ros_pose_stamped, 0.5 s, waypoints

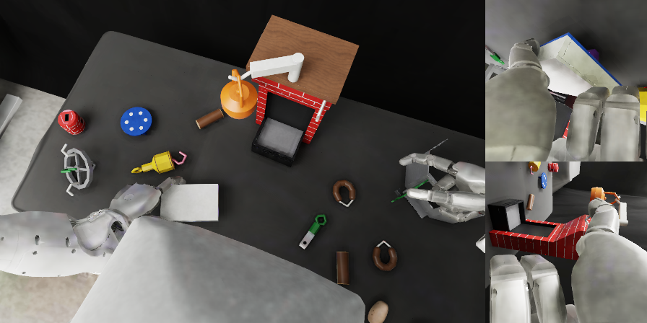R 435 -261 268, -26 90 -35, -72 6 69, 95, tips -61 -45 198, -63 -157 195, -22 -78 96, -3 -81 91, 17 -87 82. L 307 194 33, 16 -48 -86, 95 30 1, 87, tips -55 56 198, -59 160 195, -17 82 97, 2 84 90, 22 86 82. Camera 197 -12 875, 30 9 -95, 28 -96 0
right_pose: {position: {x: 0.4347, y: -0.2605, z: 0.2682}, orientation: {x: -0.405, y: 0.715, z: 0.555, w: 0.131}}
right_gripper: {position: 0.0950}
right_thumb: {thumb_x: -0.0610, thumb_y: -0.0446, thumb_z: 0.1976}
right_index: {index_x: -0.0629, index_y: -0.1565, index_z: 0.1948}
right_middle: {middle_x: -0.0224, middle_y: -0.0776, middle_z: 0.0959}
right_ring: {ring_x: -0.0032, ring_y: -0.0815, ring_z: 0.0910}
right_little: {little_x: 0.0165, little_y: -0.0868, little_z: 0.0821}
left_pose: {position: {x: 0.3071, y: 0.1943, z: 0.0330}, orientation: {x: 0.571, y: 0.778, z: -0.152, w: 0.216}}
left_gripper: {position: 0.0875}
left_thumb: {thumb_x: -0.0545, thumb_y: 0.0556, thumb_z: 0.1977}
left_index: {index_x: -0.0585, index_y: 0.1605, index_z: 0.1945}
left_middle: {middle_x: -0.0166, middle_y: 0.0818, middle_z: 0.0972}
left_ring: {ring_x: 0.0018, ring_y: 0.0836, ring_z: 0.0902}
left_little: {little_x: 0.0221, little_y: 0.0858, little_z: 0.0821}

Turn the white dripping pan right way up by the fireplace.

right_pose: {position: {x: 0.4284, y: -0.2624, z: 0.2643}, orientation: {x: -0.382, y: 0.711, z: 0.576, w: 0.130}}
left_pose: {position: {x: 0.3023, y: 0.1851, z: 0.0452}, orientation: {x: 0.571, y: 0.776, z: -0.179, w: 0.202}}
left_gripper: {position: 0.0443}
